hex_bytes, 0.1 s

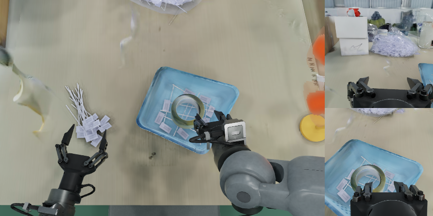R 122 729 164, -10 81 57, 98 0 18, 52. L -201 700 117, 16 27 95, 99 -2 -16, 89. Camera 853, -1 97 24, 100 1 0

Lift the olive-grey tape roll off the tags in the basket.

7FF7FA88D8008008006F8800800800800800800000
